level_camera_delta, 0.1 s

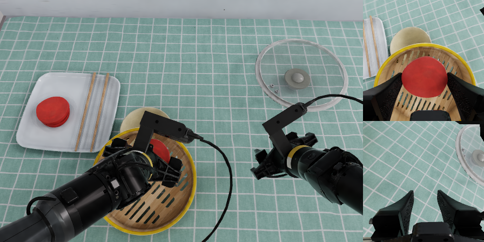R 197 605 264, -14 80 58, 85 -21 48, 46. L -66 562 222, 6 87 48, 94 11 -31, 84. Camera 683, 0 88 48, 100 0 0

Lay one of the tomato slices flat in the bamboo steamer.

R500500500500500500501 L505519507500502500483
